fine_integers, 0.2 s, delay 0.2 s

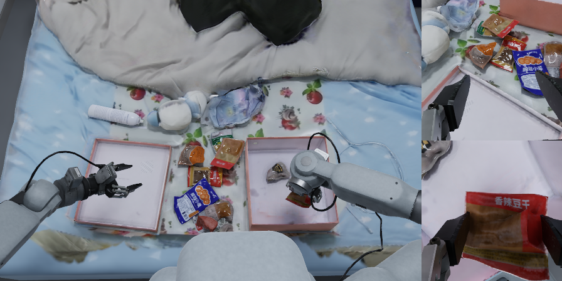R 349 -266 160, -1 -17 -99, -55 -83 14, 66. L 400 269 242, 39 -67 -63, -87 -50 0, 65. Camera 27 32 1365, 40 0 -92, -1 -100 -1
34928,-26625,15963,28548,-8486,614,6582,39961,26932,24158,21666,-12531,10334,6511

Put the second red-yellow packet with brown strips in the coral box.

33932,-31090,6984,28465,-8645,598,6120,39955,26935,24144,21660,-12529,10343,6572
